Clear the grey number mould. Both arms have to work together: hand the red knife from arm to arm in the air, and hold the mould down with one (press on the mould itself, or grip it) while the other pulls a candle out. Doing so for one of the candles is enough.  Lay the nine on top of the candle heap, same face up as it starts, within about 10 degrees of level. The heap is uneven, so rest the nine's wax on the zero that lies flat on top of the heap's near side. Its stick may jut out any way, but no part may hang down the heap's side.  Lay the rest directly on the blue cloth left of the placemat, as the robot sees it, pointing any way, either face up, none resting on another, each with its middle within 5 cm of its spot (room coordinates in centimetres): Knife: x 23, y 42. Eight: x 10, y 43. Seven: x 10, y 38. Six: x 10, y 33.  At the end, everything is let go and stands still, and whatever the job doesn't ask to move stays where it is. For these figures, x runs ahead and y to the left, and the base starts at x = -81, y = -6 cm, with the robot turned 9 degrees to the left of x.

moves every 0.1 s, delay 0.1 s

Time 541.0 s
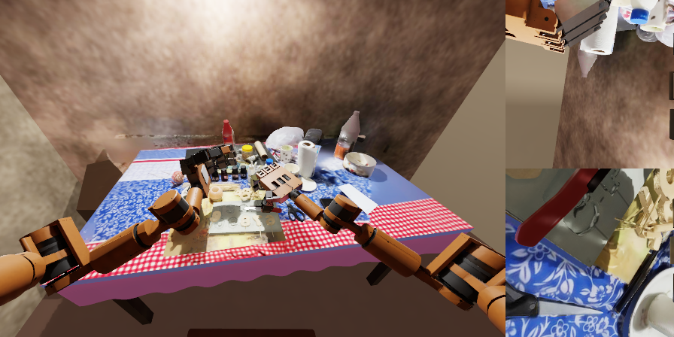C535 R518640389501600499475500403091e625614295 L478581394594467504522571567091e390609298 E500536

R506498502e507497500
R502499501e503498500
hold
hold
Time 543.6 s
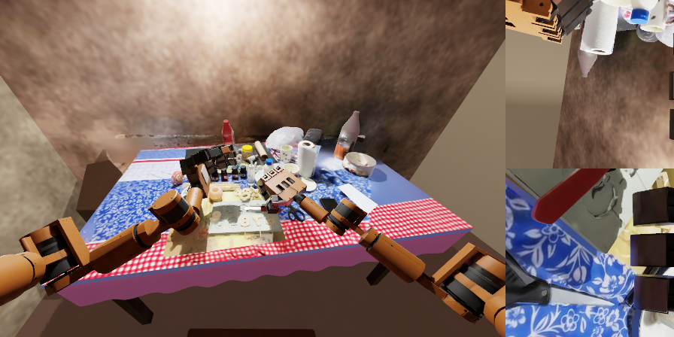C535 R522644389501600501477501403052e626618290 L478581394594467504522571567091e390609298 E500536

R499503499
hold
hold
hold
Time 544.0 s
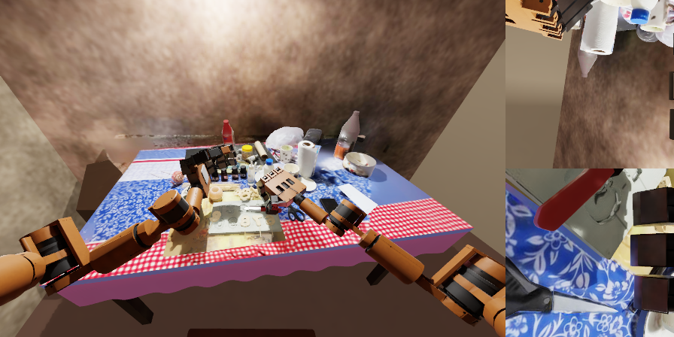C535 R521645389500600500477500403052e625619289 L478581394594467504522571567091e390609298 E500536

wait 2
R501504501500500500494
R502508501500500500494
R501510500500500500496
R500510500500500500494
R499509499500500500496
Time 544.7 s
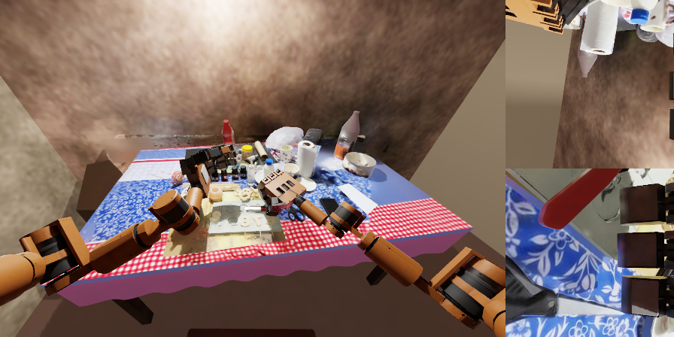C535 R522648389500600500477500403039e625620288 L478581394594467504522571567091e390609298 E500536

R499507499500500500494
R500506500500500500495
R500504500500500500494
R500501500500500500494
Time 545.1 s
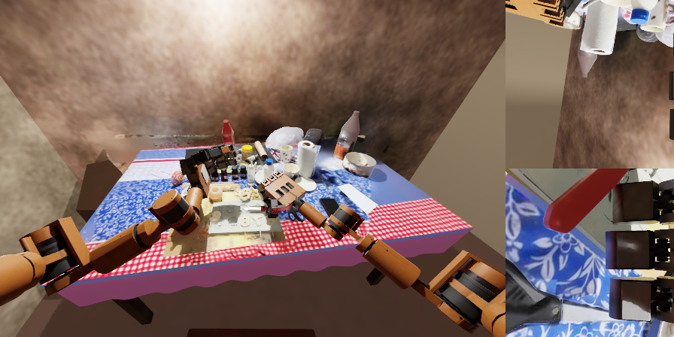C535 R521651389500600500477500403026e623622287 L478581394594467504522571567091e390609298 E500536

R500500501501500500493
R500501501500500500494
R500501500500500500492
R501498500
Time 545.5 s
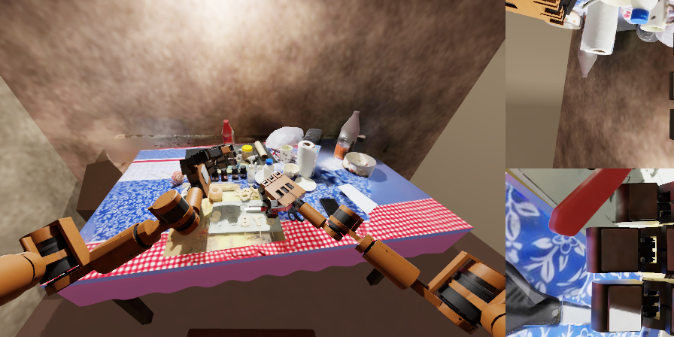C535 R521651389500600500477500403011e623622286 L478581394594467504522571567091e390609298 E500536

R501496499
R501491500
R500488500
R500486501
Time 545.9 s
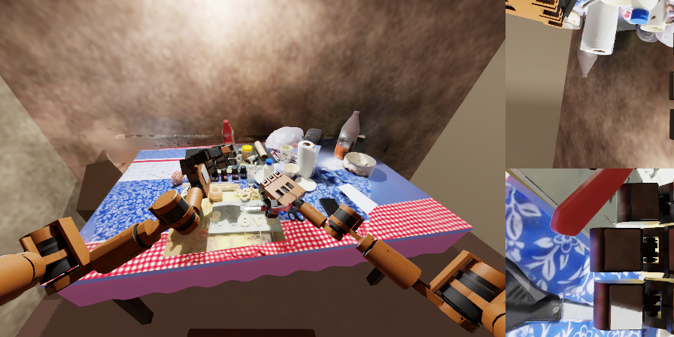C535 R521649388501600501477501403011e624621287 L478581394594467504522571567091e390609298 E500536

R500486501
R500486500
R500489500
R501496500
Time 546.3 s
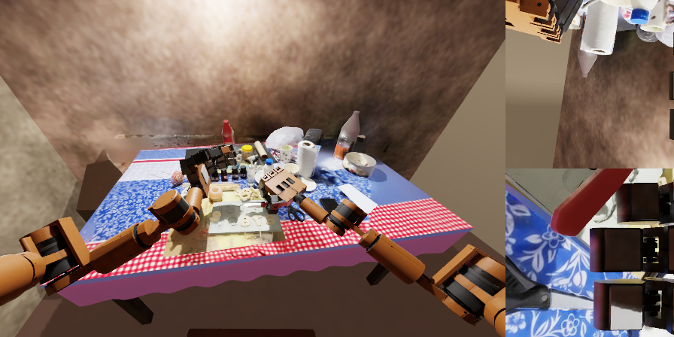C535 R521644388501600501477501403011e626619289 L478581394594467504522571567091e390609298 E500536

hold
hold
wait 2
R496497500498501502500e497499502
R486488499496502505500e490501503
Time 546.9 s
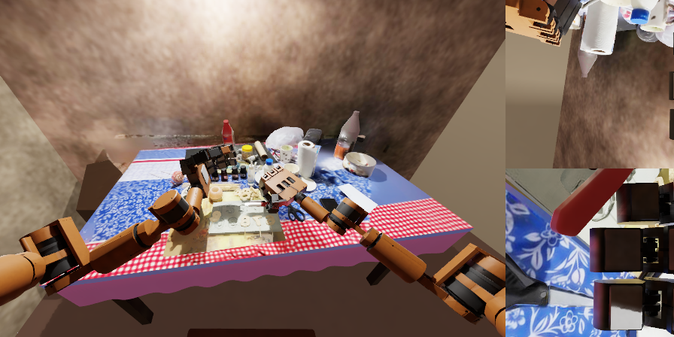C535 R521643388500600500477500403011e625618290 L478581394594467504522571567091e390609298 E500536

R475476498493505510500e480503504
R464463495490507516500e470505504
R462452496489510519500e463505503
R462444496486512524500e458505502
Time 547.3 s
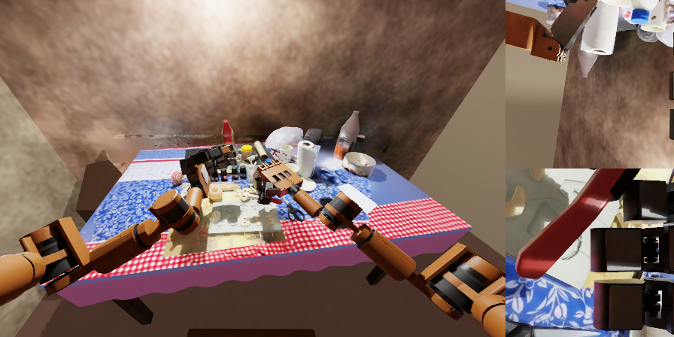C535 R510630387480597489470483406010e616619291 L478581394594467504522571567091e390609298 E500536

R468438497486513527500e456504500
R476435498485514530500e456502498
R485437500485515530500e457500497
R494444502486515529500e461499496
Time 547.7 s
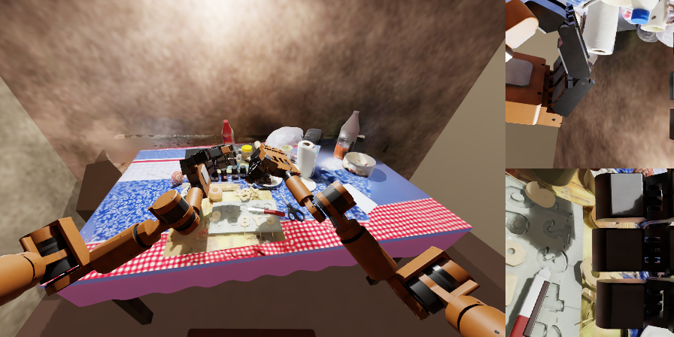C535 R498603386439576477467449421010e599621291 L478581394594467504522571567091e390609298 E500536

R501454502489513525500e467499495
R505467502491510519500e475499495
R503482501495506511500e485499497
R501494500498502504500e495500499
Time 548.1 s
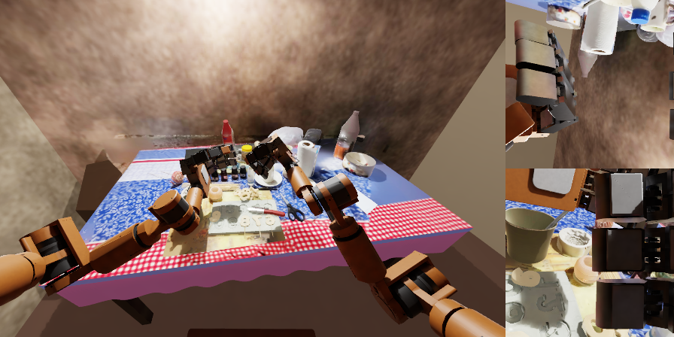C535 R498586387415549479475429434010e587620290 L478581395594467504522571567091e390609298 E500536

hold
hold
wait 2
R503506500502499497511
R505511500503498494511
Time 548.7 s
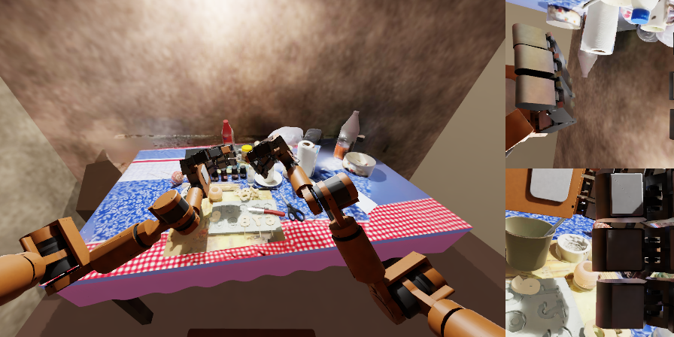C535 R498585387413545480477427436015e586620290 L478581394594467504522571567091e390609298 E500536

R506512500503498493500
R507513500502498493500
R505509500502498496500
R505508500502498496511
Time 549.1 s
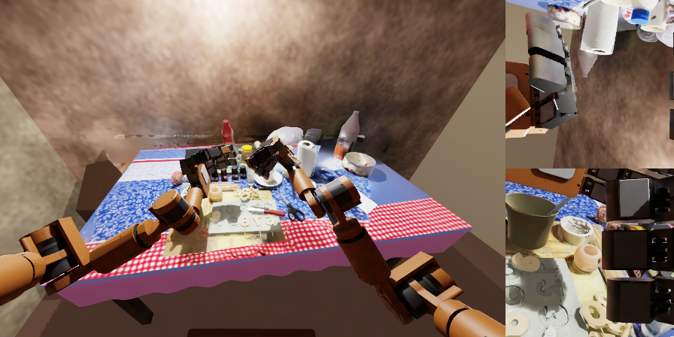C535 R500589387418553480472432433021e590621290 L478581395594467504522571567091e390609298 E500536

R506510500503498494511
R507512500503498493500
R507512500503498493500
R507512500503498493511
